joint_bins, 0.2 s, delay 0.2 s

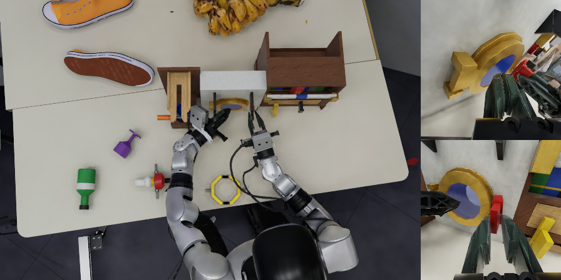R joints -23 -9 28 4 7 5 -27, 388 -63 79, 100 8 1, 8 -99 14, 13. L joints -57 25 -41 54 -69 7 -45, 416 4 81, 52 -85 -8, -71 -48 51, 0. Camera 140 118 1106, 19 -4 -98, -21 -98 0

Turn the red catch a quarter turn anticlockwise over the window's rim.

117 118 149 123 99 167 128 21 128 128 128 128 128 128 128 0
